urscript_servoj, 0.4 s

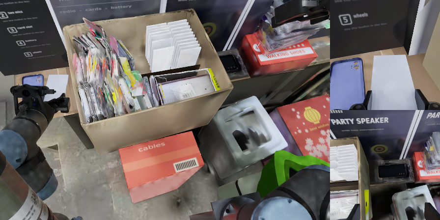R joints -71 -53 -111 -78 81 17, 377 -364 426, 49 0 -87, -1 -100 0, 87. L joints -74 -120 -153 51 71 16, 492 215 51, 77 -12 -63, -16 -99 0, 62. Camera 74 -1 751, 40 -18 -90, -20 -97 10
servoj([-1.2454, -0.9297, -1.9399, -1.3530, 1.4099, 0.2903]) # right
rq_move(2) # right
servoj([-1.2926, -2.0886, -2.6693, 0.8939, 1.2374, 0.2748]) # left
rq_move(75) # left

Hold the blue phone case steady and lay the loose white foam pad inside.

rq_move(0) # right
servoj([-1.3013, -1.9565, -2.6963, 0.7414, 1.2970, 0.2487]) # left
rq_move(191) # left
